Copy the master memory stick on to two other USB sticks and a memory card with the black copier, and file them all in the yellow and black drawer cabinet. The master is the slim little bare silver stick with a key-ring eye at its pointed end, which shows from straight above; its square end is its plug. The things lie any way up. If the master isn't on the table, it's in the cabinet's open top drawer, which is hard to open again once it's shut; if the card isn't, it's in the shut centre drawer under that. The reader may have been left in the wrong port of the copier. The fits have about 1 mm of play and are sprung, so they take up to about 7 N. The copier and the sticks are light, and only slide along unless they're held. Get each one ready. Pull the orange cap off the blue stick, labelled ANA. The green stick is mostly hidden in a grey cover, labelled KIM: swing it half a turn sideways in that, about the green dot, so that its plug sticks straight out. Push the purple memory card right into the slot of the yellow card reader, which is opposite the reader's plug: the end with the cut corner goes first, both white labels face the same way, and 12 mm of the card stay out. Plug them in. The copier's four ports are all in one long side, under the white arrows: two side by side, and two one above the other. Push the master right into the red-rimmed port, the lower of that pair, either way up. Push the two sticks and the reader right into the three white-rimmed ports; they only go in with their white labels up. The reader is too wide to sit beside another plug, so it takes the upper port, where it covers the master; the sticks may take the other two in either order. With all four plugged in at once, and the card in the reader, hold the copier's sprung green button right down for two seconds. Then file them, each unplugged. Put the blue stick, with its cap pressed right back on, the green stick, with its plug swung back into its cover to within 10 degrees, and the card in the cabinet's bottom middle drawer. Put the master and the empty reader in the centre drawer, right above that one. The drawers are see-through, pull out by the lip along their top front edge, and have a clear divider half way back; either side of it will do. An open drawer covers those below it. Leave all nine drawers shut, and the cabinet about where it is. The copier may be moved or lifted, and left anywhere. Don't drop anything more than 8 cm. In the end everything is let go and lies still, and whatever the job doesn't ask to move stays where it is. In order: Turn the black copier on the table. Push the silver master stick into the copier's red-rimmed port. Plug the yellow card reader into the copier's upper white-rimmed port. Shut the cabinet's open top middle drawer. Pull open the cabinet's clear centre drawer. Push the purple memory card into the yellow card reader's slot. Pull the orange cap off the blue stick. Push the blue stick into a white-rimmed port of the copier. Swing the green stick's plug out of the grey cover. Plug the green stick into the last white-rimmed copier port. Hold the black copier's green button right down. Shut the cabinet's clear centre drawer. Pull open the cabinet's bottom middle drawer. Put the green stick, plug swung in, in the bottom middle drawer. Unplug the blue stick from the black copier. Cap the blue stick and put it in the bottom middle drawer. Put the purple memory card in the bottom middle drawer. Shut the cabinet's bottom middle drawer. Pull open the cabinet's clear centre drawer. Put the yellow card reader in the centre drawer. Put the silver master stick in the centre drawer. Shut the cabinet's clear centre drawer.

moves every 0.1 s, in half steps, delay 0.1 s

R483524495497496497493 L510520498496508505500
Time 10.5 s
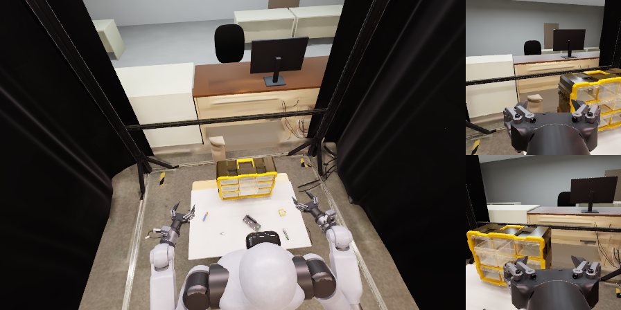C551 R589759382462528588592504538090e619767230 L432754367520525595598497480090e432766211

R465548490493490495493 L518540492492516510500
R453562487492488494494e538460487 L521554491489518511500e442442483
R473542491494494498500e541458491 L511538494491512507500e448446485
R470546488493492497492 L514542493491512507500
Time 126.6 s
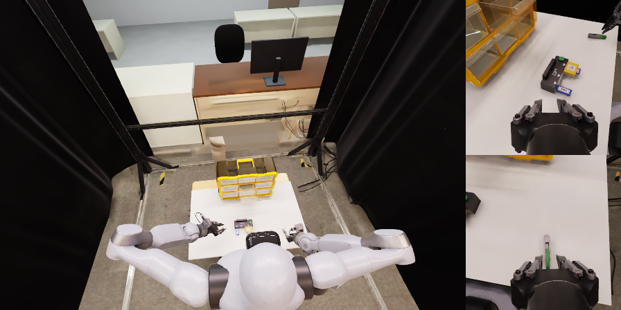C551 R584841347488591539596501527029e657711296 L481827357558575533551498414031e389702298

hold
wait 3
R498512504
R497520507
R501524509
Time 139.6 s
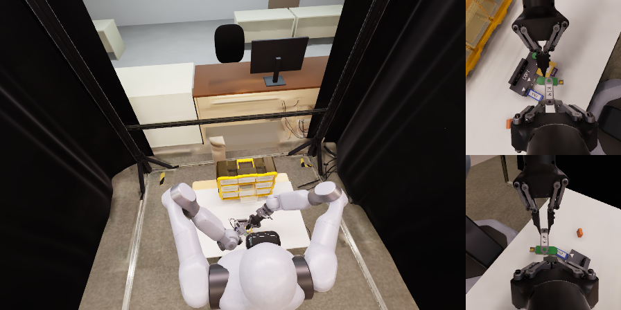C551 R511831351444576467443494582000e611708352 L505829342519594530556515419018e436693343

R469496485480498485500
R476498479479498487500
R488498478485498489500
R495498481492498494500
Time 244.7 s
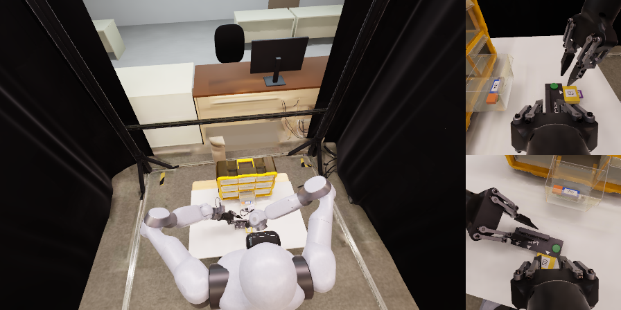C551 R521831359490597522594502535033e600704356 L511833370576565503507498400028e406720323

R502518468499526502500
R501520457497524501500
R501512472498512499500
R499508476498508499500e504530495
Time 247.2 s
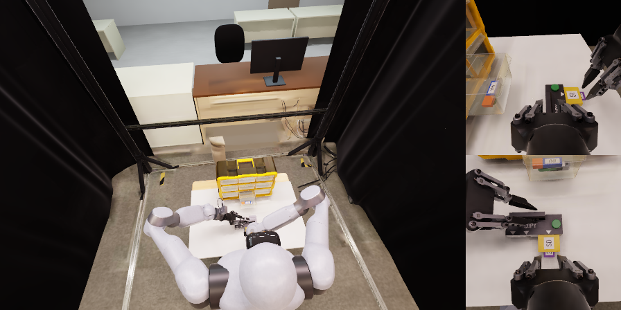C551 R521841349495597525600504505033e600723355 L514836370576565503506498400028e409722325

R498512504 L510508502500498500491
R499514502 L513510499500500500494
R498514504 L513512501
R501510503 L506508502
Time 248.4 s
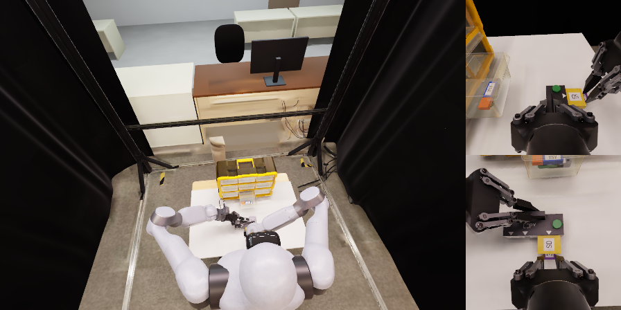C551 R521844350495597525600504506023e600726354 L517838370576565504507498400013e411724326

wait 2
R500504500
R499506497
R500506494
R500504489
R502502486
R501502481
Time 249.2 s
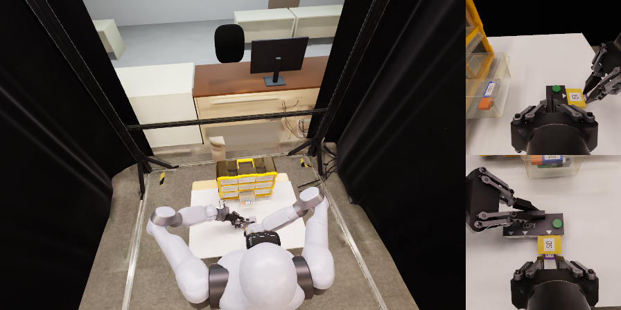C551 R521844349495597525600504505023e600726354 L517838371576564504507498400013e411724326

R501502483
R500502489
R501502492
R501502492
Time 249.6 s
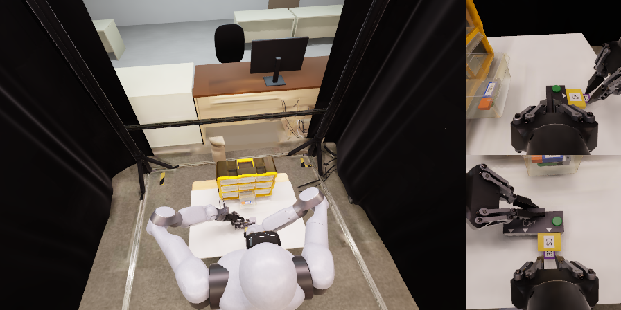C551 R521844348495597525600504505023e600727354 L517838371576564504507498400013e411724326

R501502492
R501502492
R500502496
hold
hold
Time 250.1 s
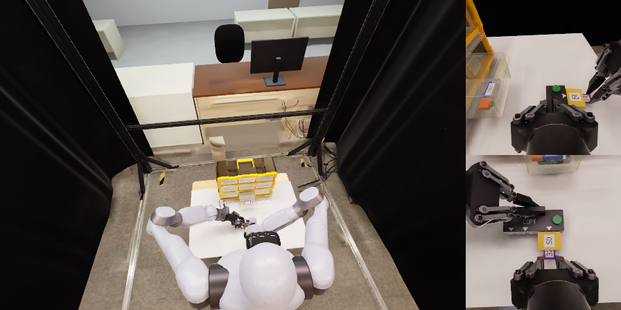C551 R521844347495597525600504505023e600727354 L517838371576564504507498400013e411724326

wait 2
R502500490
R501500481
R502500475
R500498478
R501476481
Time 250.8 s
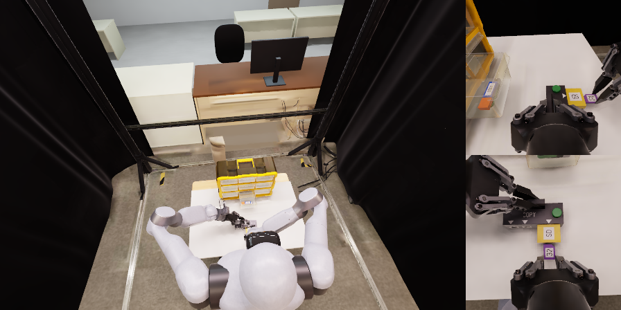C551 R521845343495597524600503506023e599727354 L517838371576564504507498400013e411724326

R499454482
R496462494
R497484503e508502497
R501496507e509506495
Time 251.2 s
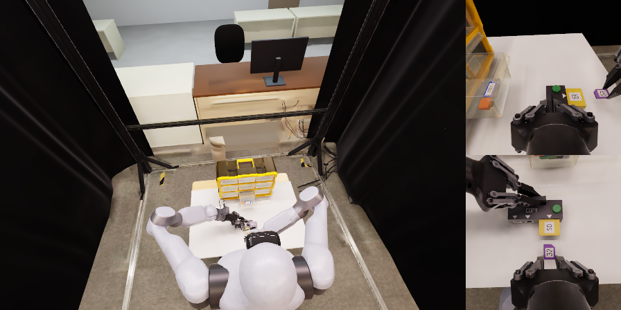C551 R521839340495597524600503506023e599726354 L517838371576564504507498400013e411724326

R498498506
R498496506
R498496506
R498498506
R500498504
R500498504
hold
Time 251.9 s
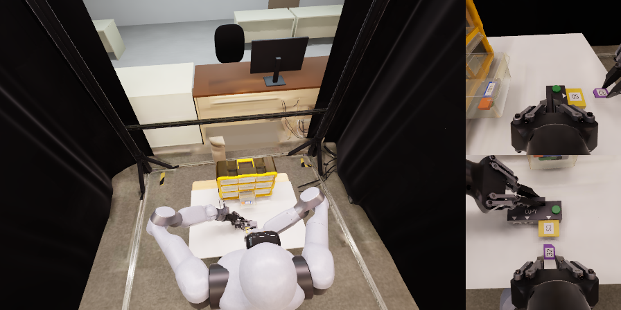C551 R521839340495597524600503506023e600726354 L517838371576564504507498400013e411724326

hold
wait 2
R497486527498500499500
R494472552
R492462572498500499500
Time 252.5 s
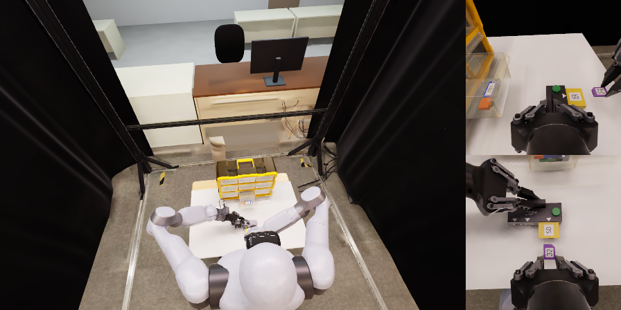C551 R521837343496597523600503506023e601725354 L517838371576564504507498400013e411724326

R493464569
R492466572498500499500e523492492
R492468570e524504490
R493472569496502500500
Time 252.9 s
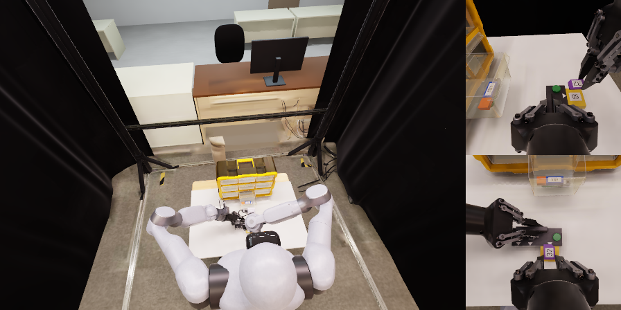C551 R520830357496598522600502508023e605720354 L517838371576564504507498400013e411724326

R493474569
R493472575
R493476573498502499500e503514497
R492478572e502524496
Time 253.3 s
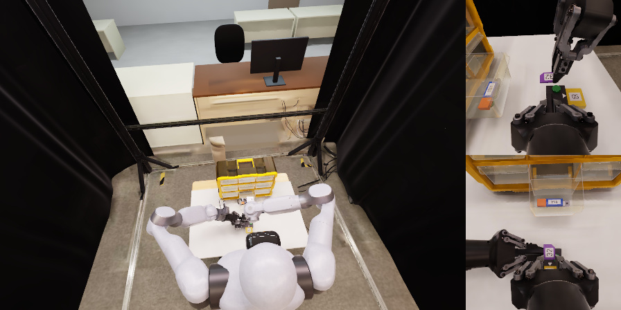C551 R518823372497598519600502508023e606718353 L517838371576564504507498400013e411724326

R492482572497502501500
R494480571
R492478572498500499500
R491478574e483516504
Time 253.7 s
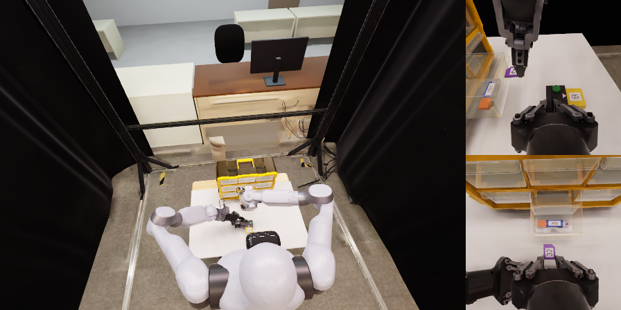C551 R517819386497598518600501509023e605720354 L517838371576564504507498400013e411724326

R493488547e492526499
R495496543
R493494553496498498500
R494488560
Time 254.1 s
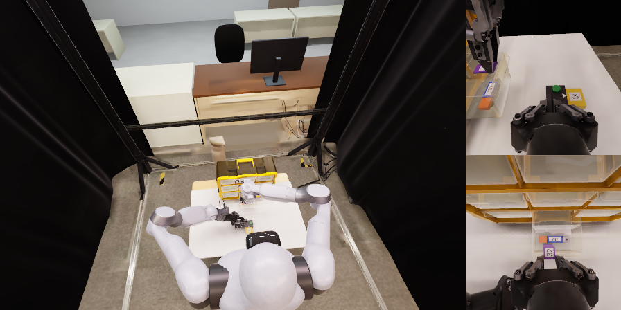C551 R516817396498599517600501509023e602722354 L517838371576564504507498400013e411724326

R497518538e485528500
R498550514e490548494
R499548493
R498538495
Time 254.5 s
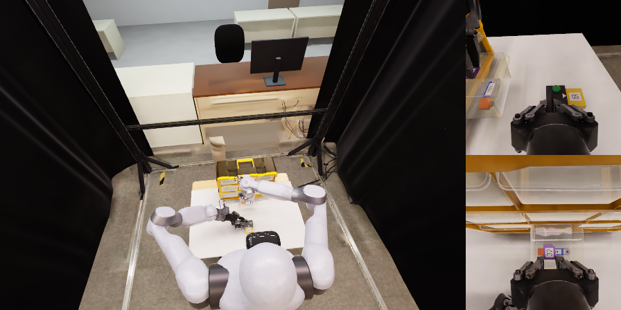C551 R515822401498599517600501509023e599726354 L517838371576564504507498400013e411724326

R498538499
R502546496
R502534496
R502526496
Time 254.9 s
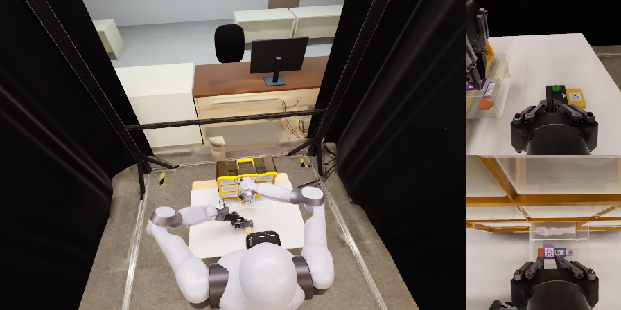C551 R515828402497598517600501509023e598729354 L517838371576564504507498400013e411724326

R499524497
R500524496e496520494
R500522496e498520495
R500516496
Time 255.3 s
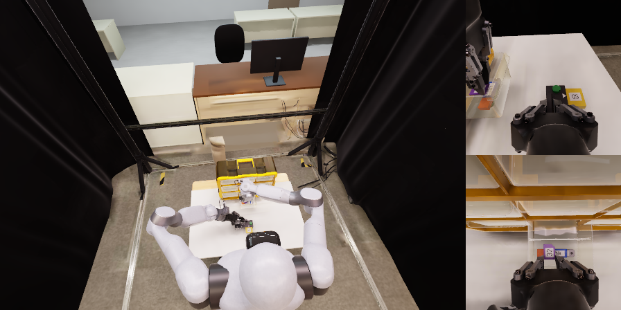C551 R515832402498598517600501509023e597731354 L517838371576564504507498400013e411724326

R499514497
R499516497
R498516495
R500512496
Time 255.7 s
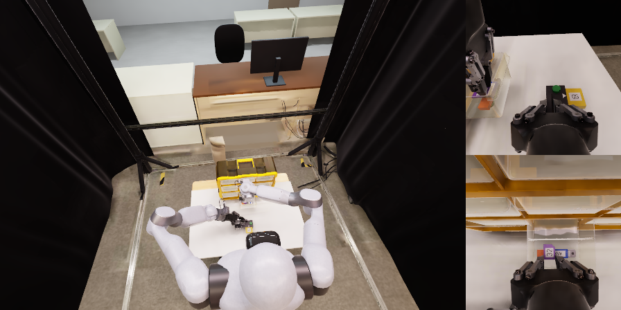C551 R515834402498598517600501509023e596733353 L517838371576564504507498400013e411724326

R499508497
R499506497
R500506496
R500506496
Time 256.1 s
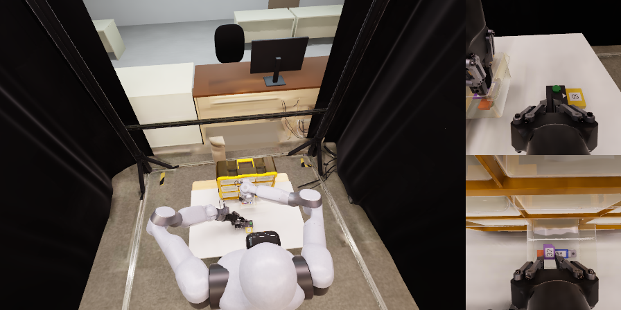C551 R515835402498598517600501509023e596734353 L517838371576564504507498400013e411724326

R500504496
R499502497
R501502498
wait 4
R500500500500500500514
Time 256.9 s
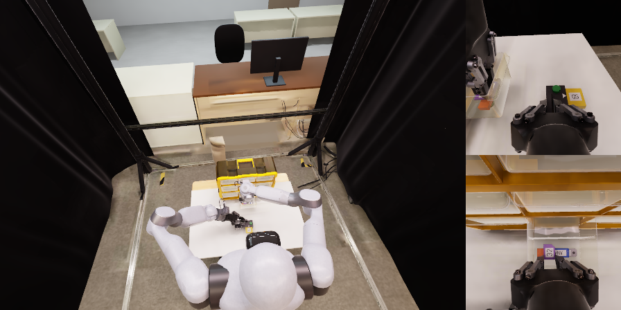C551 R515835401498599517600501509023e596734353 L517838371576564504507498400013e411724326

R500498500500500500509
R500498500500500500506
hold
R500458500
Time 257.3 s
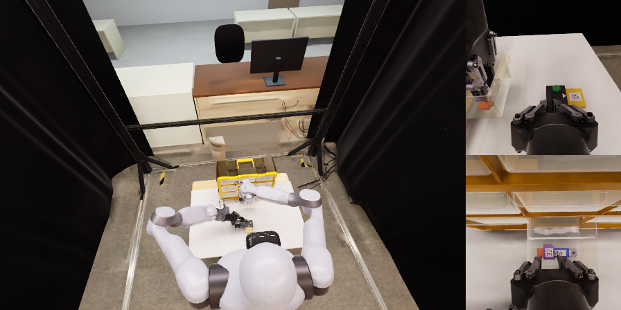C551 R515835401498599517600501509032e597732353 L517838371576564504507498400013e411724326

R500418500
R493398506
R492406503504496502500
R497442497510486496500
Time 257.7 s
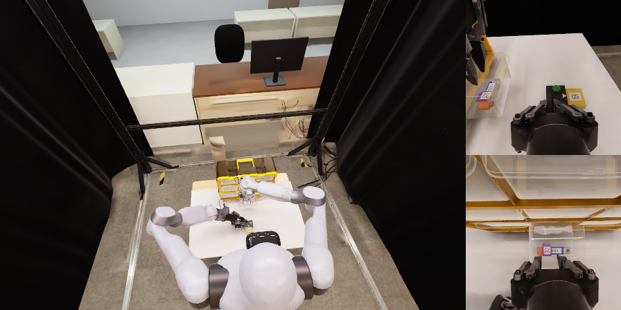C551 R516821401498599517600500509032e599728354 L517838371576564504507498400013e411724326

R500470494517476490500
R504492484521470487500
R504496484521468487500
R503498482521468487500e505470504
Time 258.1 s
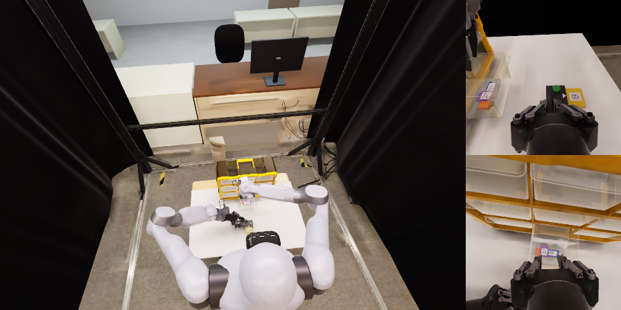C551 R517815401501596529597491525032e601723354 L517838371576564504507498400013e411724326

R502498484521468487500e501464507
R505496487521468485494
R506498485521470485494
R504500484521468487493
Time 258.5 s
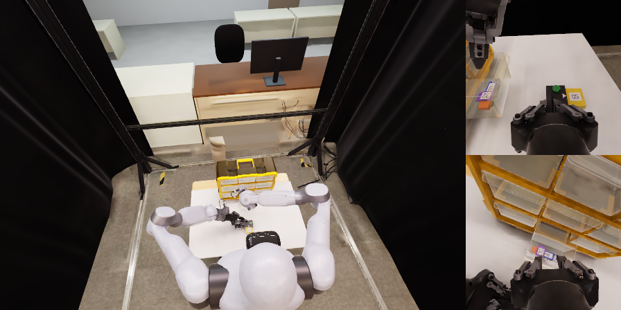C551 R518815399503590544587477543029e602719355 L517838371576564504507498400013e411724326

R505500483521468487500e500472504
R505500483521470487495e495468507
R504496484521468485500
R502500484521468485495
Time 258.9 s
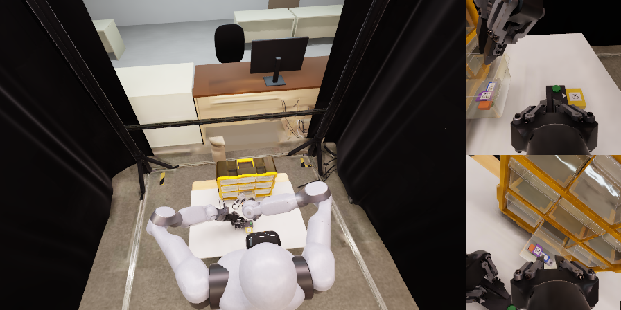C551 R519815397500581558573461555023e602715355 L517838371576564504507498400013e411724326

R503500482521468487500
R505500483521470487494e491476505
R507500483521470487500e487472505
R504500484521468485494
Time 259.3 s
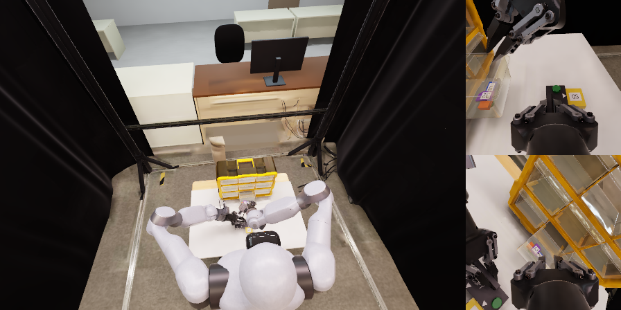C551 R520814395492570571553443562016e601712356 L517838371576564504507498400013e411724326

R507504483520470484500
R507504483521470485500
R506502485521468487500
R507506483519470486500e480486507
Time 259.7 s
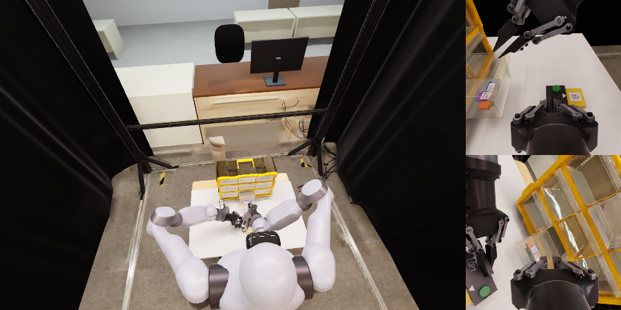C551 R521815393483561578535430562012e600710356 L517838371576564504507498400013e411724326

R506506485521470485500e475488509
R504510484521468485495
R509514484521470485495
R509516489521472485491
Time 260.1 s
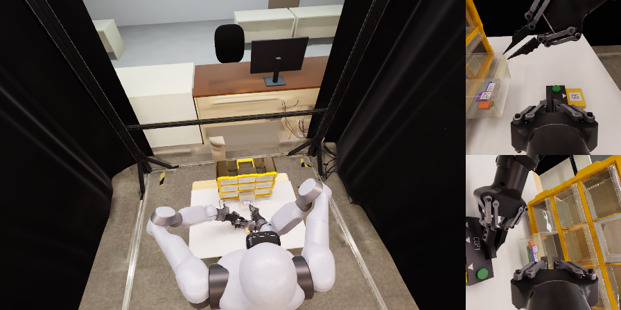C551 R522816390471550581514418556007e596709357 L517838371576564504507498400013e411724326

R507522488521470485495
R509532489521470485500
R511542489521470485500e496540498
R508550490518474488500e507550494
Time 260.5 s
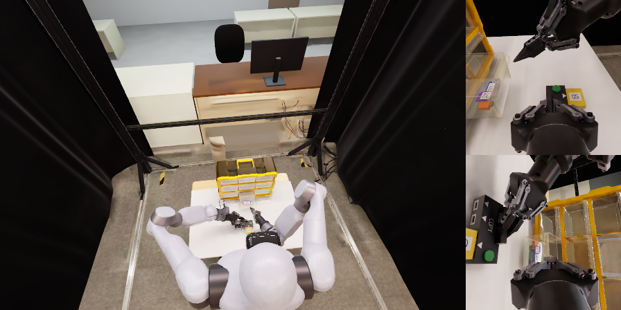C551 R522820387457541580495410543000e592712358 L517838371576564504507498400013e411724326

R513552495515482491500
R508544497512486492500
R503532499509488493500
R498516510506494496500e516516494
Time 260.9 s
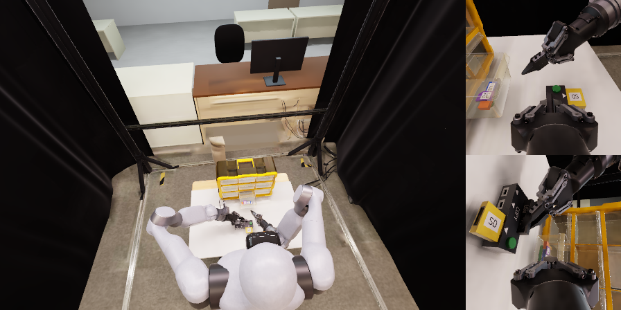C551 R524829386448536578483407532000e592721357 L517838371576564504507498400013e411724326

R499508517e525508493
R500502522502500501500
R495502517
R496502516
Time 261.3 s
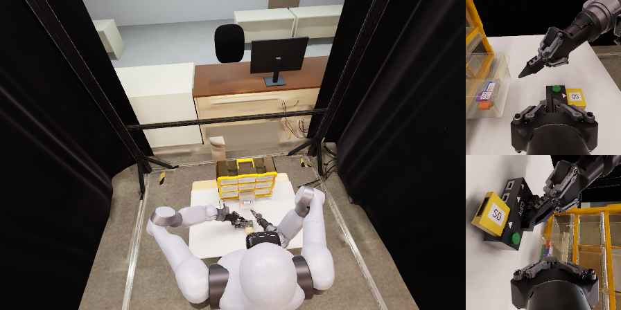C551 R524831389448535578482406530000e594722357 L517838371576564504507498400013e411724326

R496500516500496500500
R495500517
R498498514e510502498
R498498506e512506496
